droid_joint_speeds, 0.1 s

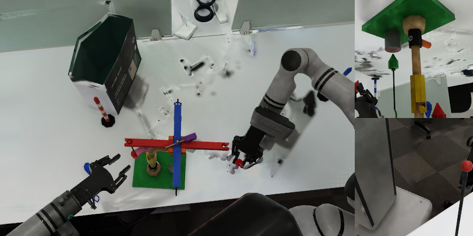R joints 21 82 -106 -66 95 94 -119, 204 -220 112, -28 58 -76, 88 48 4, 20. L joints -23 -94 105 58 -125 -71 -75, 357 64 210, 17 -94 -30, 98 16 6, 34. Camera 124 49 1017, 30 -20 -93, -57 -82 0

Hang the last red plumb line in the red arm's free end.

[-0.17, 0.02, 0.24, 0.23, 0.45, 0.20, 0.02, 1.00, 0.00, 0.00, 0.00, 0.00, 0.00, 0.00, 0.00, 0.46]
